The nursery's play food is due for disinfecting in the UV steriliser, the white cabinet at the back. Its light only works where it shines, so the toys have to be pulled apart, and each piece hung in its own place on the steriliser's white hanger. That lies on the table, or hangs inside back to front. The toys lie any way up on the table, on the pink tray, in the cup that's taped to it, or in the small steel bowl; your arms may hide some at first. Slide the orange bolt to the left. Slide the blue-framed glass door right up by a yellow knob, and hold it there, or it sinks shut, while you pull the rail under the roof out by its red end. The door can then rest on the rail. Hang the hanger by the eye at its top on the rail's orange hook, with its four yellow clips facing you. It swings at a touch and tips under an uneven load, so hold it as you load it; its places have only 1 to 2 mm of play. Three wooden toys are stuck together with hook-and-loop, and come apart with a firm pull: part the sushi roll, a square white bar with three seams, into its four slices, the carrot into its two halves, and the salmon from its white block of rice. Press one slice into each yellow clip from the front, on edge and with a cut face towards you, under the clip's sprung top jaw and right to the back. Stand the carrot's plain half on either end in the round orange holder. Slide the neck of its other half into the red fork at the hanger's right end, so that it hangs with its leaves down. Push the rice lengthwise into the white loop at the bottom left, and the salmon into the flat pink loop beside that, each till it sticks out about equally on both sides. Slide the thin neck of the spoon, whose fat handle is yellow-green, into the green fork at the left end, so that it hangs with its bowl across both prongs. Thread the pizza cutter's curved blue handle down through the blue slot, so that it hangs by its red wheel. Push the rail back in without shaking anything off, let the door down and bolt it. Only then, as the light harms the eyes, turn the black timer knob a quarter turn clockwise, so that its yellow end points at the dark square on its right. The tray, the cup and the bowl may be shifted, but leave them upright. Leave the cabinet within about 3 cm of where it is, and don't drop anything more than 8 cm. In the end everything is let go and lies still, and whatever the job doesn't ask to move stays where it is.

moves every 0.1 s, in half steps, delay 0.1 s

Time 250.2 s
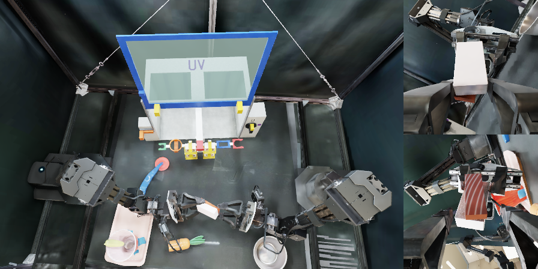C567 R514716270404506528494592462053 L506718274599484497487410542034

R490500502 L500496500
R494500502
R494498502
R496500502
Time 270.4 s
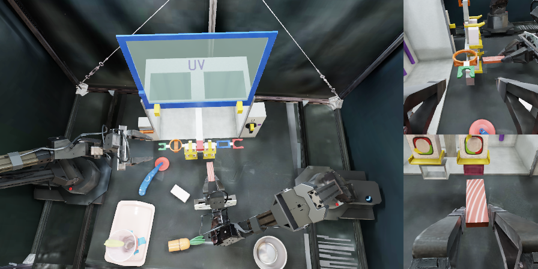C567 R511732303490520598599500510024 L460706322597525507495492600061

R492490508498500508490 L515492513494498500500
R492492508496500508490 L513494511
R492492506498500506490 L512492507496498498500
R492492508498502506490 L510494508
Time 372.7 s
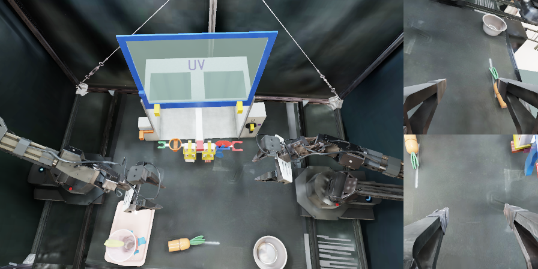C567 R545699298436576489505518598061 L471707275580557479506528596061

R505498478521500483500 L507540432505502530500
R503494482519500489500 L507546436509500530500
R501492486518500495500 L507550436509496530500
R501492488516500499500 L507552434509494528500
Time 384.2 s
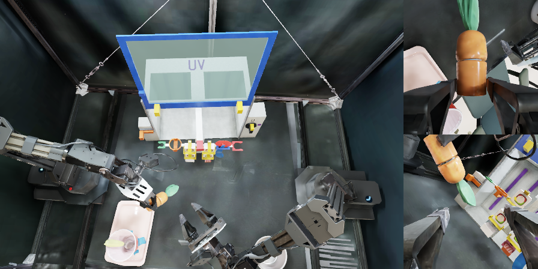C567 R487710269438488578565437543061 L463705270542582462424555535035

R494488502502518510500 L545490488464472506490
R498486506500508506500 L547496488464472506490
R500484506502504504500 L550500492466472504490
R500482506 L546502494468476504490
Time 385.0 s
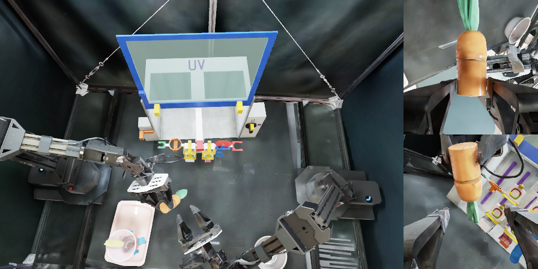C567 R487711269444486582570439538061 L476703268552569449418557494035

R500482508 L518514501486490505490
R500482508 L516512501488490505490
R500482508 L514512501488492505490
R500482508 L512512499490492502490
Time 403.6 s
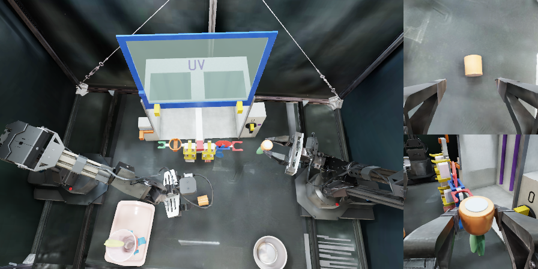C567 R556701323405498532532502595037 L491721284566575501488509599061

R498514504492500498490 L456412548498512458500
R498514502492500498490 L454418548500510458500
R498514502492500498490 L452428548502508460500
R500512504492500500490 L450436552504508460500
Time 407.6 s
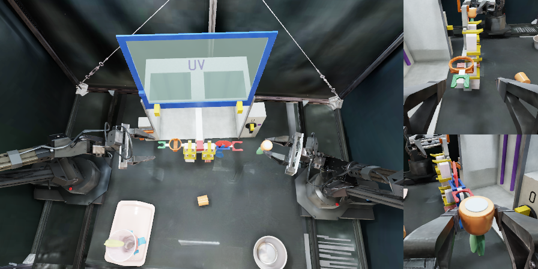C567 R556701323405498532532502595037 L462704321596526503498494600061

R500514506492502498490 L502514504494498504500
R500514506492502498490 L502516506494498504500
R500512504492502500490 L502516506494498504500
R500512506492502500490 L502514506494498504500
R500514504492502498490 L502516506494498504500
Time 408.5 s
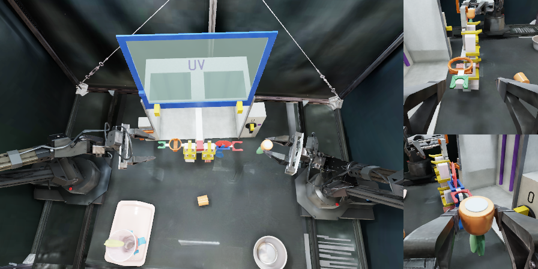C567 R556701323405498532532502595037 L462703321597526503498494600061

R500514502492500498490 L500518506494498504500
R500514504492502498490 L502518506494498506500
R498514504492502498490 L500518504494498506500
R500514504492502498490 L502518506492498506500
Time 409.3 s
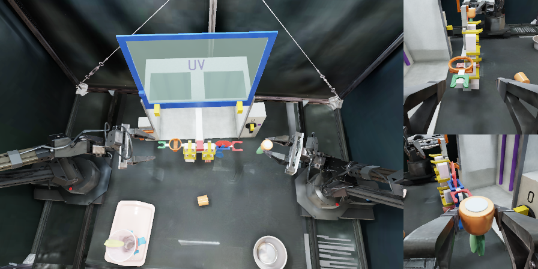C567 R556701323405498532532502595037 L462704321596526503498494600061

R500514502492500498490 L502516504494498504500
R500512504492502498490 L502516504494498504500
R500512504492502498490 L502516504494498504500
R500512506492502498490 L502516504494500504500
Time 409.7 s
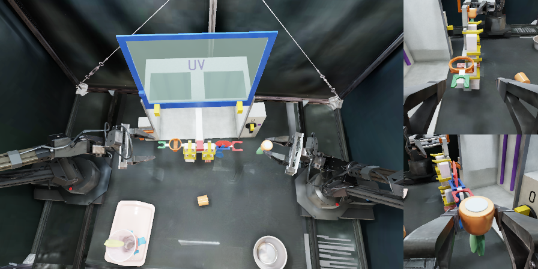C567 R556701323405499532532502595037 L462703321596526504497495600061

R498514504492502498490 L502518504494500504500
R498514504492502500490 L502516504494498504500
R498514504492500498490 L502518504494498506500
R498514502492500498490 L502518504494498506500
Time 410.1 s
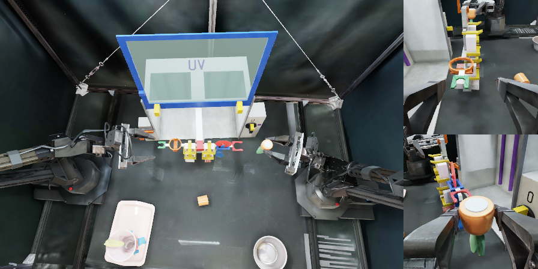C567 R556701323405498532532502595037 L462704321596526504497495600061

R500514504492500498490 L502516502494500504500
R500512504492502498490 L504514502494500504500
R500512506492502498490 L502516502494500504500
R500512504492502498490 L504514504494498504500
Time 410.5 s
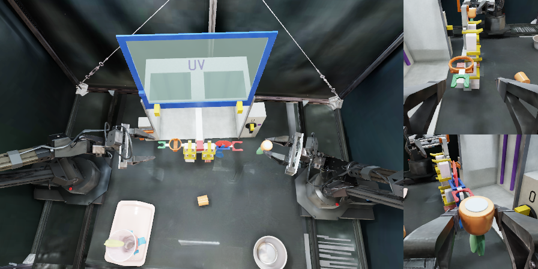C567 R556701323405499532532502595037 L462704321596526503498494600061

R500512504492502500490 L502516502494498504500
R500514506492502500490 L502516504494498504500
R500514504492500498490 L502516502494500504500
R500514502492500498490 L502516502494500504500
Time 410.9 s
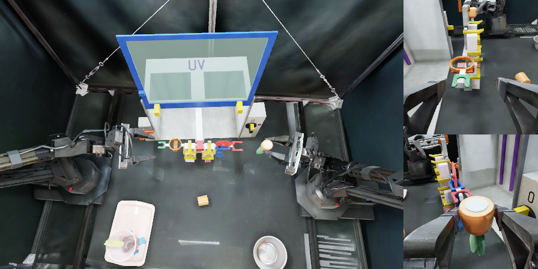C567 R556701323405498532532502595037 L462704321596526504498495600061

R500514504492502498490 L502518502494498504500
R500512506492502498490 L502518504494498504500
R500514506492502498490 L502516502494498506500
R500514504492502498490 L502518502494500506500
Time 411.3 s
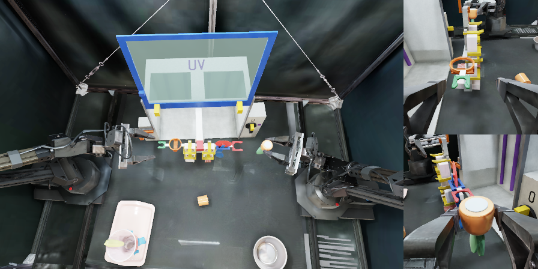C567 R556701323405499532532502595037 L462703321596526504497494600061

R498514504492502498490 L502516502494500504500
R498514504492502498490 L504516502494500504500
R498514502494500498490 L502516504494498504500
R498512502494500498490 L502516506494498504500
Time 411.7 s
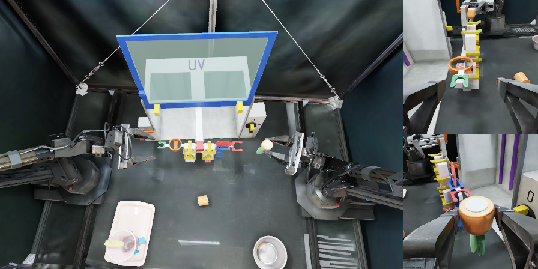C567 R556701323405499533533502595037 L462703321596526503498494600061

R498514502492500498490 L502516506494498504500
R500514504492500498490 L502516504494498504500
R500514504492500498490 L502516504494498504500
R500512504492502500490 L502516504494498504500
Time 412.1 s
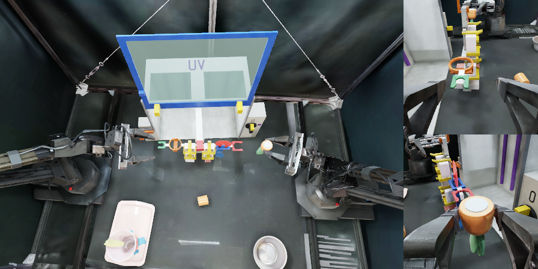C567 R556701323405499532532501595037 L462703321597526504498495600061

R498512504492502500490 L502518504494498506500
R498514504492502498490 L502518504494500506500
R498514502492500498490 L502518504494500506500
R498514502492500498490 L504514504494500504500
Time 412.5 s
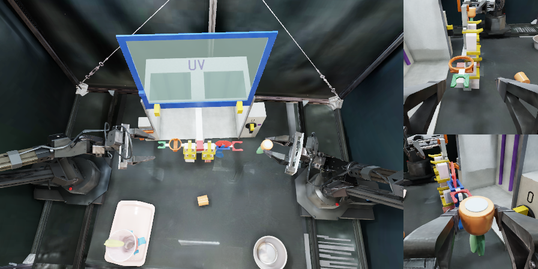C567 R556701323405498533533502595037 L462704321596527503498494600061

R498514502492500498490 L504514506494498504500
R498512502494500498490 L504514506494498504500
R498514502492500498490 L504514506494498504500
R494514502492498498490 L504516508494498504500
R490514504494496498490 L506516510494496504500
R480514507494492496490 L507520514494494504500
R470512507494488496490 L509524516492494506500
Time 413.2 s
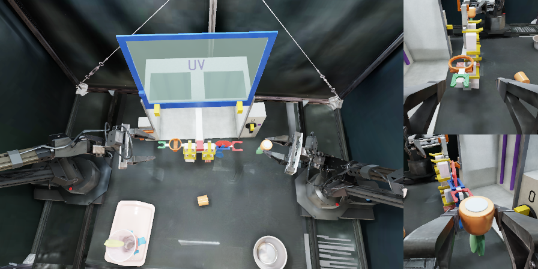C567 R555701323405499531531502595037 L462704322596526505497495600061

R466514506494486494490 L513526515492494506500
R464514506494486494490 L517526517494494506500
R464516508494488494490 L535526514494496504500
R462516508494486494490 L551528514494498504500
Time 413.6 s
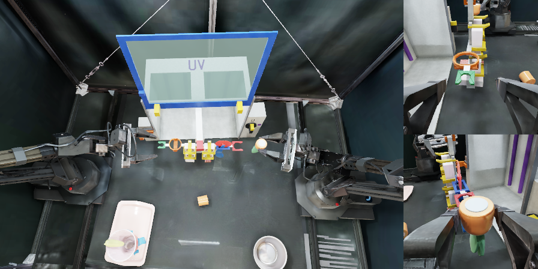C567 R550701324403501523523500597037 L464707324596528507494495600061

R466518506494488494490 L563530509494498504500
R472518507494490496490 L560526507494498502500
R478516505492492496490 L554524507494498502500
R484516505494496496490 L536520508494498502500
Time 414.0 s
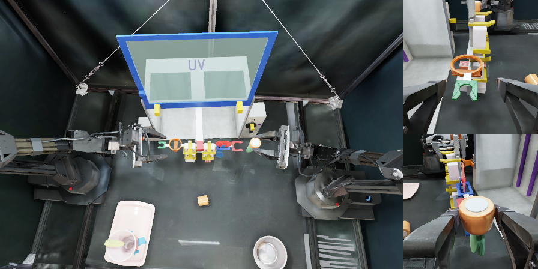C567 R546702325401502517517499599037 L473710324595529506495496600061

R488516503494498496490 L530516509
R488516503492498498490 L528516507
R488516503492500498490 L530518503
R488514503494500498490 L526518503
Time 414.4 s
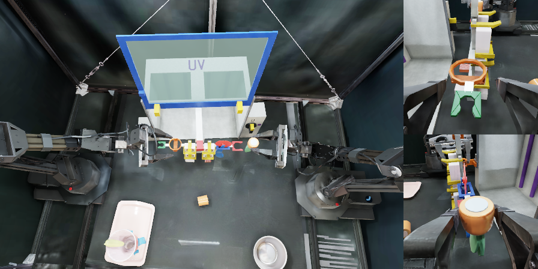C567 R544702325401503516516500599037 L477711325595529507494497600061

R490514502494500498490 L524516503
R490514504494500498490 L520516503
R490516504494500498490 L518514505
R486516503494500498490 L516514503
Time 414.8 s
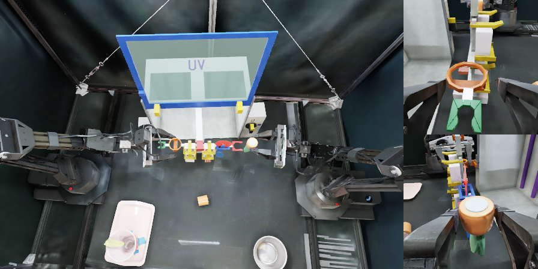C567 R543702325401502515515500599037 L480712325595529507494498600061

R488516503494500498490 L512512503
R490516504494500496490 L510512502
R494516504494500496490 L506512504498500502460
R494516504 L506512504498500502460
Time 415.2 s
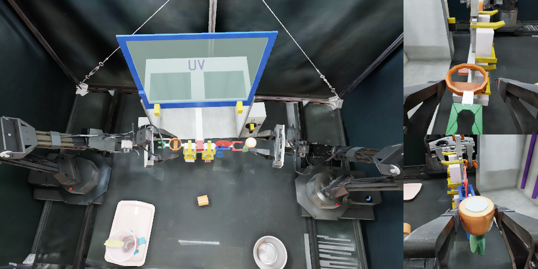C567 R542702325401503515515500599037 L481712325595529506494498600049

R494514502 L506512504498500502460
R494514500 L506512502498500502460
R494512502 L506512504498498502460
R496512502 L506512504498498502460
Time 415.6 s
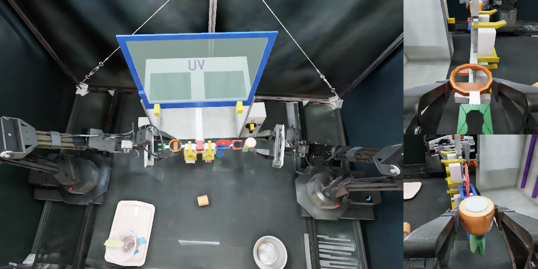C567 R542702325401503515515500599037 L481712325595529506494498600045

R496512502 L506512504
R496512502 L506512504
R496512502 L504512504
R496512502 L506512504
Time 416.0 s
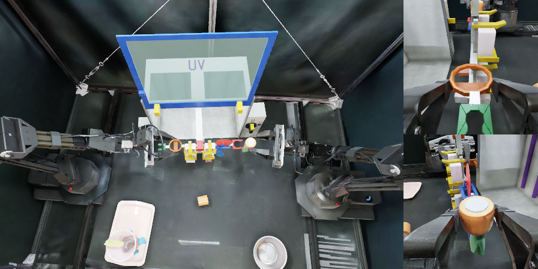C567 R542702325401503515515500599037 L481712325595529507494498600045

R496512502 L506512504
R496512502 L504514504
R498508502 L504514504
R498506500 L504512504
R498506500 L504514504
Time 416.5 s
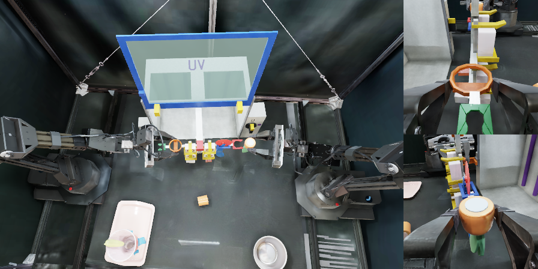C567 R542703325401504515515501599037 L481712325595529507494498600045

R498506500 L504512504
R498506500 L504512502
R498506500 L506512504
R498506502 L506512504
R498504500 L506510504
R498506500 L506512504
R498506500 L506510504
R498506500 L504512504
R498504502 L506512504
R498506502 L504512504
R498506500 L506512504
R498506502 L504512504
R498504502 L506512504
R498506500 L506512504
R498504500 L504512502
R500504502 L506510504
R500506502 L504512504
R498506502 L506510504
R502504504 L504512504
R504504506 L506512504
R509504512 L506512504
R515502515 L506512504
R511502515 L506512504
R507500514498504502490 L506512504
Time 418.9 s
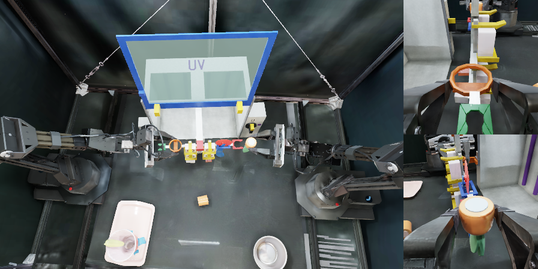C567 R543703326401504515515502599037 L481712325595529507494498600045

R504500510 L504510502
R498502508 L500510502
R492504508 L498508502
R490504506 L498506502
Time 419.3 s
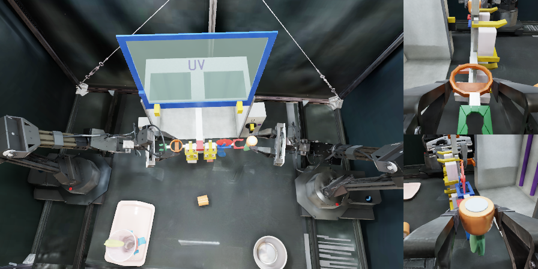C567 R543702327401503516516502599037 L482713325595529507494498600045

R488506503 L498506502
R492506502 L498506502
R494506502 L498506502
R496506502 L498506502
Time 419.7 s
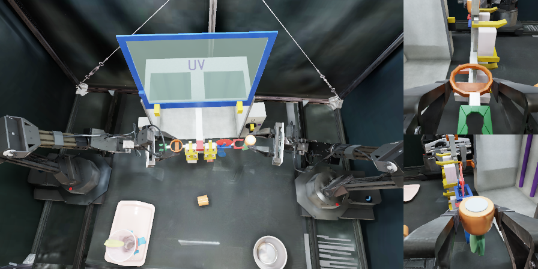C567 R542702327401503516516503599037 L482713325595529507494498600045

R498508502 L498506502
R498506502 L498506502
R498506504 L498504502
R498506502 L498504502
R498508502 L498506502
R498508502 L498506502
R498508502 L498506502
R498506502 L498504502
R498508502 L498504502
R498506502 L498504502
R498506502 L498504502
R498506502 L498504502
R500508502 L498504502
R500506500 L498504502
R498506502 L498504502
R498506502 L498504502
R498506502 L498506500
R498506502
R498506502 L498504502
R498506502 L498504500
R498506502
R498506502 L498504502
R498506502
R500506500
R500502500500502498490
R502500498500504496490 L498506500
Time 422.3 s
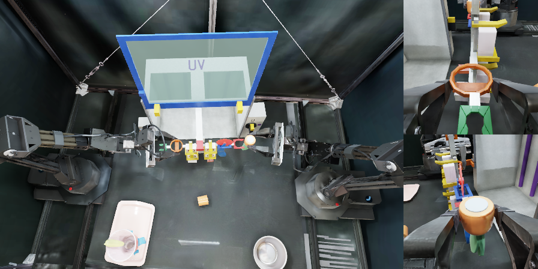C567 R542702327401504517517503599037 L482713325595529506494498600045

R504492496502506496490
R506490494502508496490
R506496494502508496490
R504502494
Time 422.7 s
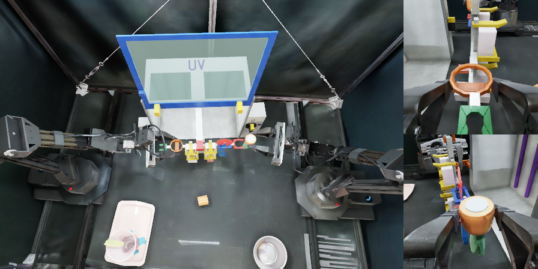C567 R542700327402505521521499598037 L482713325595529506494498600045

R502504498
R500506500
R494508500
R488506501498502500490
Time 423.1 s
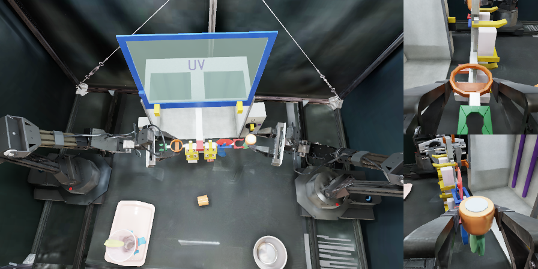C567 R542700327403505522522499598037 L482713325595529507494498600045

R482508501498504498490
R480506503
R478504503500506500490
R478504503500506500490
